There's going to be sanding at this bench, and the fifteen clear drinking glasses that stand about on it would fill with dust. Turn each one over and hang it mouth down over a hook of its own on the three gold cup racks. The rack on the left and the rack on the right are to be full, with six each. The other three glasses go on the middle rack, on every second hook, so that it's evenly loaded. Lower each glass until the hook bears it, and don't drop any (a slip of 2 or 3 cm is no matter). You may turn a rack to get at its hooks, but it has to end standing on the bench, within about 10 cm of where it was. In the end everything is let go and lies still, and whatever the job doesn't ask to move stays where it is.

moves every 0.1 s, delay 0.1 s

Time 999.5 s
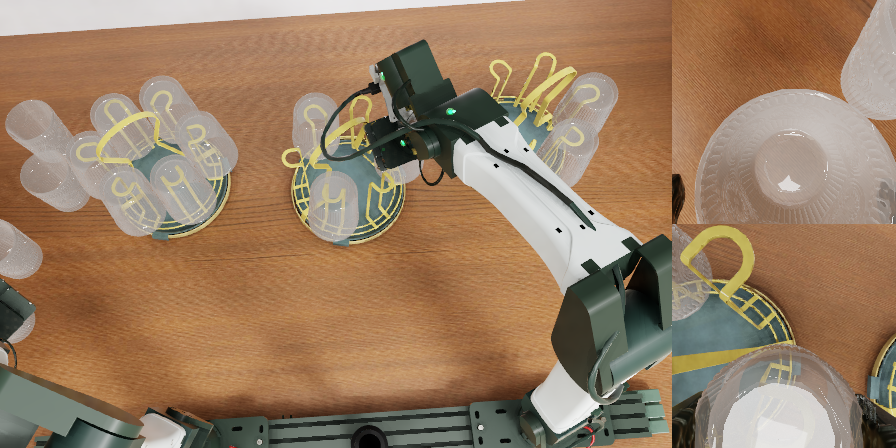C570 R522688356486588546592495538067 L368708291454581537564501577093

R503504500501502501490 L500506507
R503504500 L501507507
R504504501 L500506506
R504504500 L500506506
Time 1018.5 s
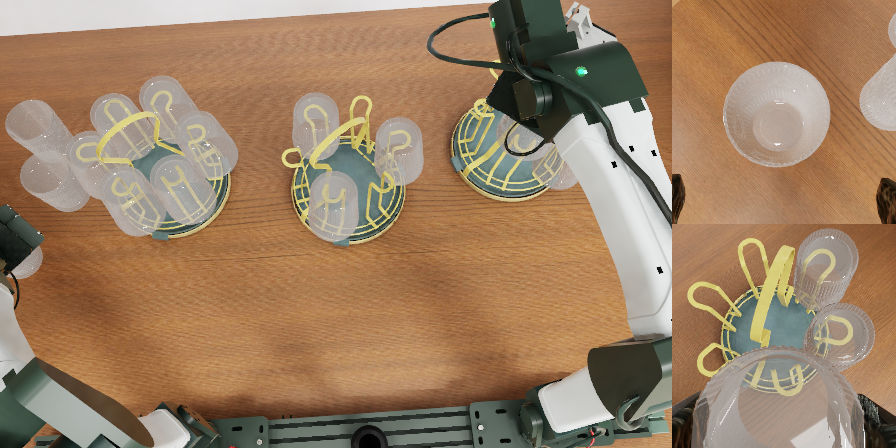C570 R566659352535581546580499441068 L376692312456580540566499575093

R502502499 L499503499
R502502499
R501501499
hold
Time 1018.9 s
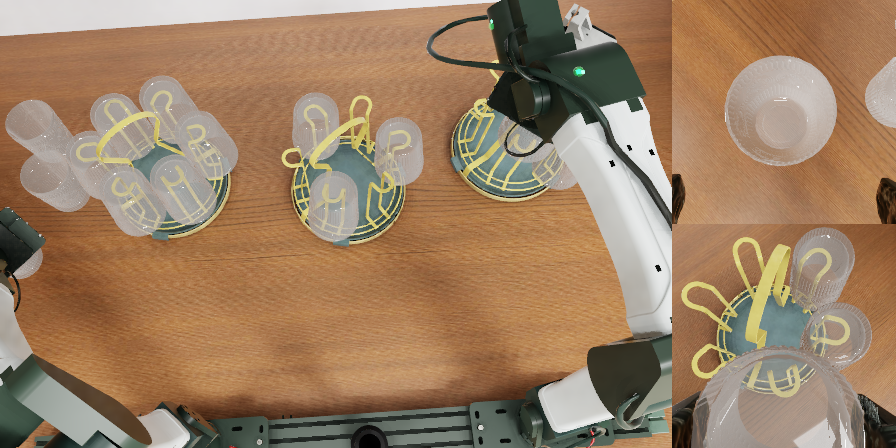C570 R567660352537581546580498440068 L376693312456581539566499575093

hold
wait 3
R502506500 L497504503
R503512500500500501490 L494509505
R503517500500500502490 L492514506
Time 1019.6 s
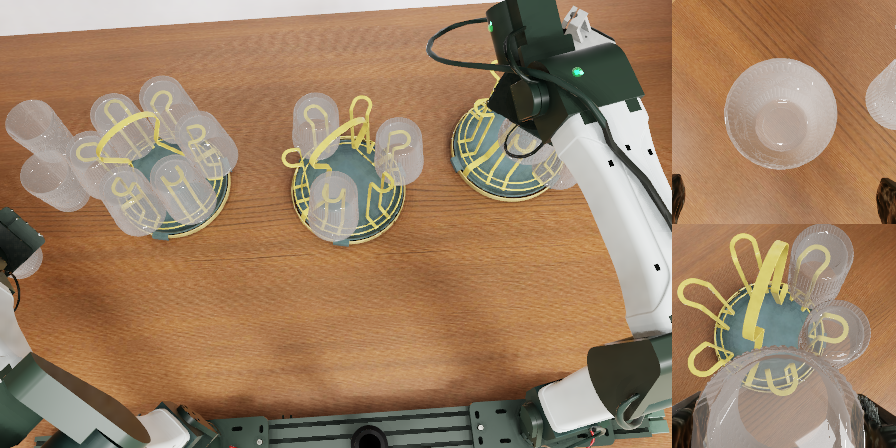C570 R567661352537582545580497440068 L375694313456581539566500575093

R503514501501500503490 L492514506
R504512502501499504490 L493514506
R503512503501499505490 L493514507
R502516503500499506490 L493514507
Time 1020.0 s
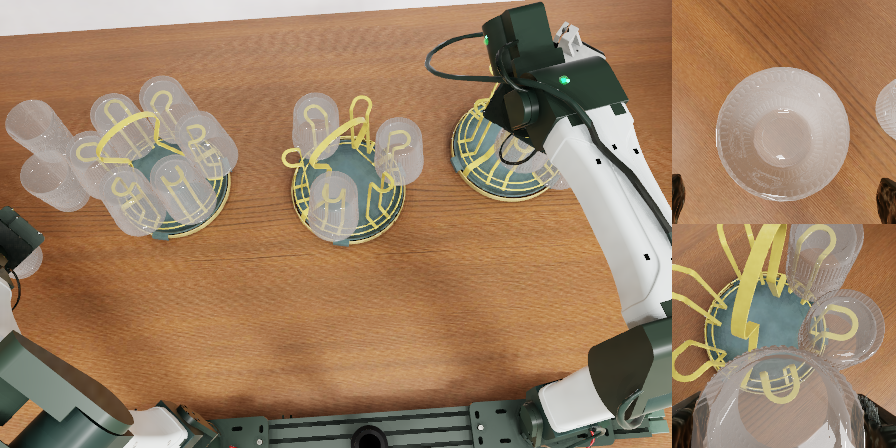C570 R568670353536583542579497439068 L372699315456581539565500576093

R502520505499498507490 L493514507
R501524505498498507490 L493514507
R501527504498497507490 L493513507
R498529502498497506490 L493512507
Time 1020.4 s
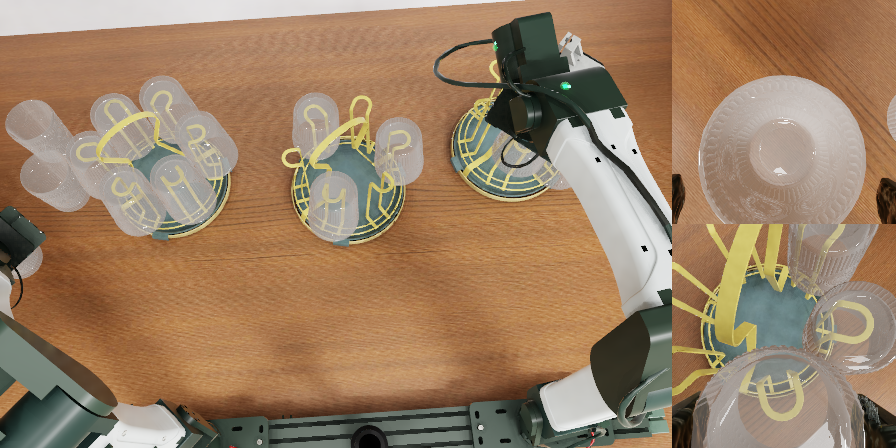C570 R569677354532585542579501438068 L369705317456581539565500576093

R498528500498497505490 L493509506
R497522500498497503490 L494507506
R498514501499497503490 L495502505
R498511501 L495500506
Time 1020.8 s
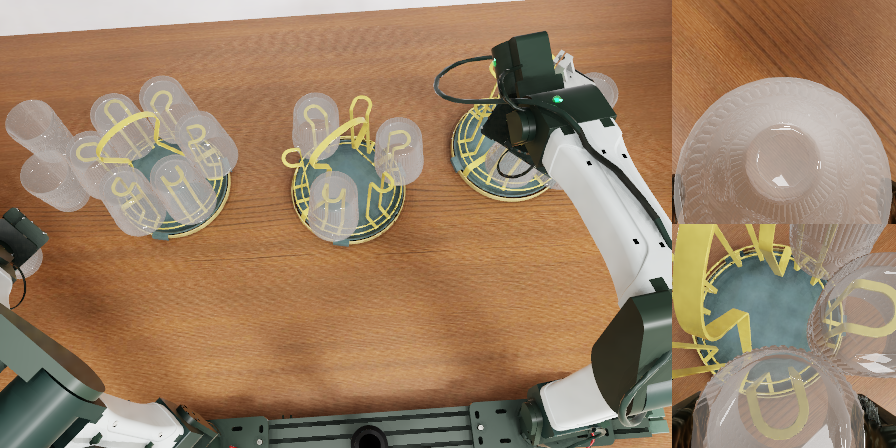C570 R569684354530586540579501439068 L368709318457582538565500576093

R498510501 L495499506
R498510500500498501490 L495499506
R498509500 L495498506
R498509500 L494497507
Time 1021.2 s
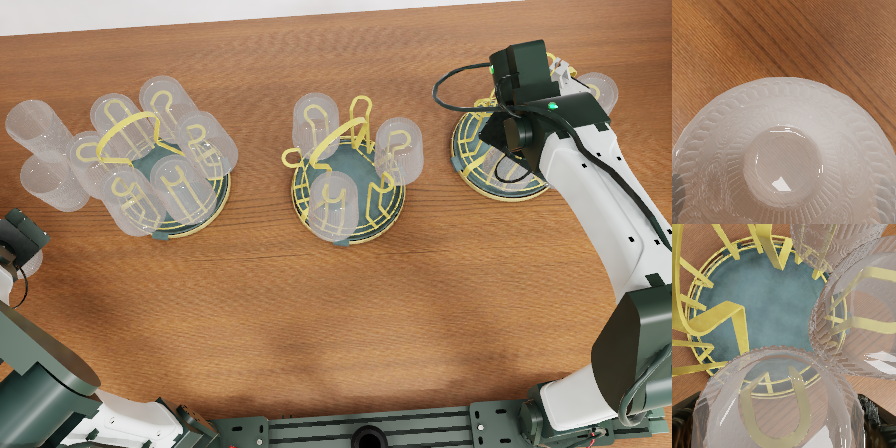C570 R569688354529587540579501439068 L368711318457582538565500576093

R498509500 L494498507
R498507500 L494497507
R498503501 L494494506
R497501501 L495493506
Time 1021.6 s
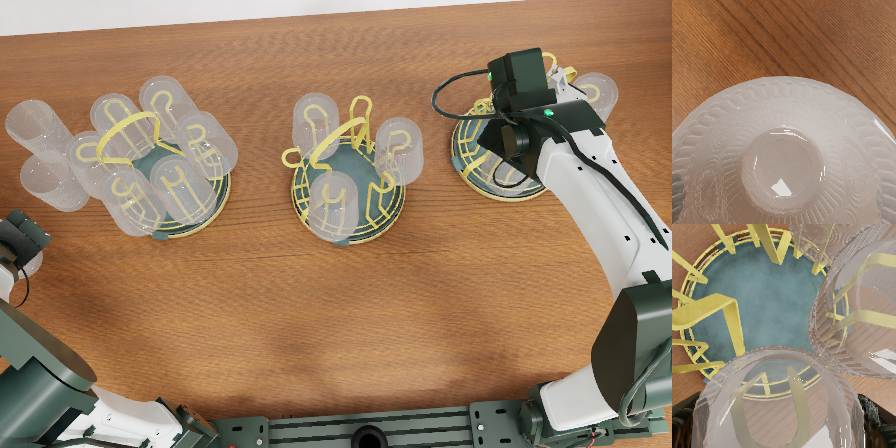C570 R569690354529587540579501439068 L367713319457582537565500576093

R498501500 L495492506
R498501500 L495492506
R498501500 L495492506
R498501499 L495492506
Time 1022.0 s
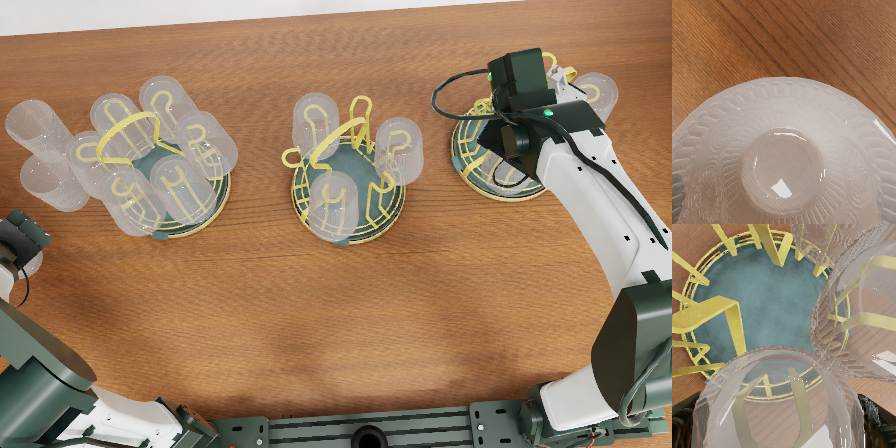C570 R569690354529586541579502439068 L367712319457582538565500576093

R498501499 L496494504
R498501499 L499497502
R498501498 L500499501
R498501498
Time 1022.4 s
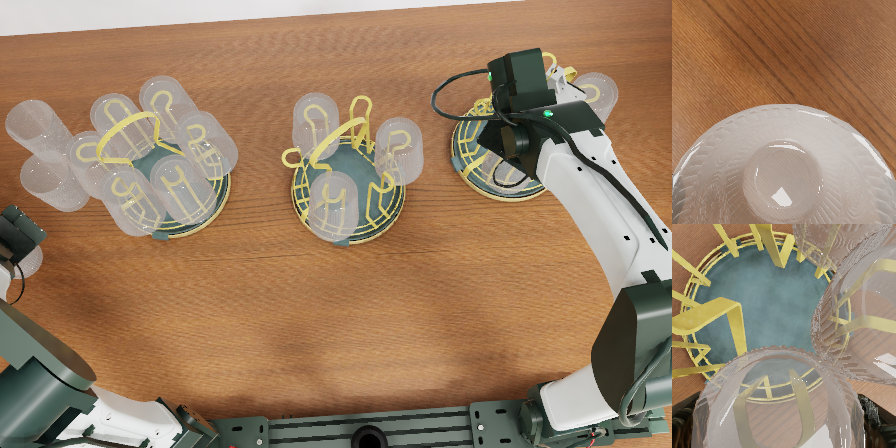C570 R569690354529586541580501440068 L366711320456581539565500576093

R498501498
R498501498
R498501499
R499501499499500501526 L500501500500500500460
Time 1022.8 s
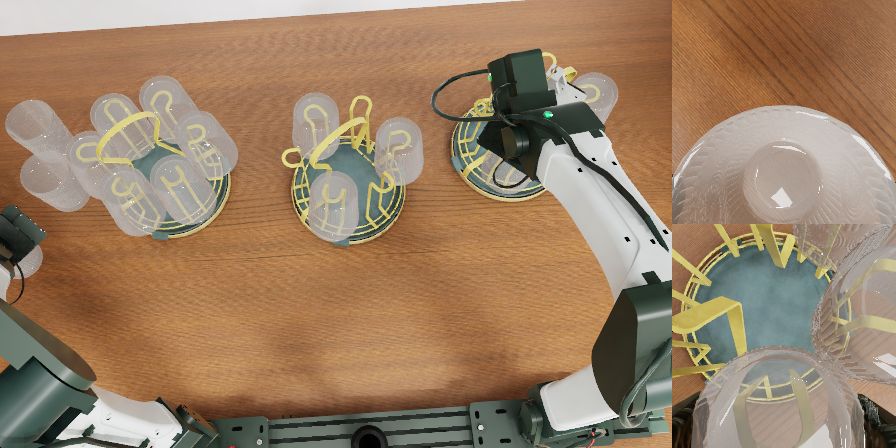C570 R569690354529586542580502440068 L366710320456581539565500576093

R499501499499500500526 L500501500500500500460
R499500499499500500521 L500501500500500500460
R502498501 L500501500500500500460
R502498502 L500501500500500500460
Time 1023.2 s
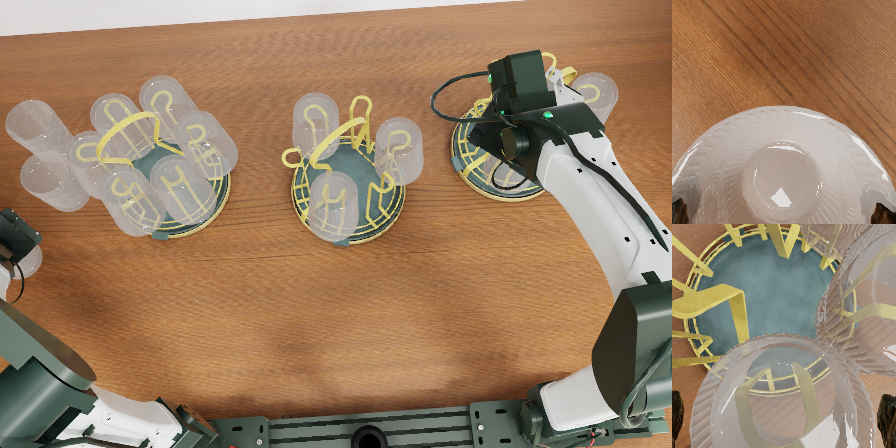C570 R568691353527587540581503441092 L366710320456581539566500575077

R502497502
R502494502 L501486500
R503490502502501498500 L501471500
R503490504503501498500 L500470500
R502487504503501498500 L499456503504501502490
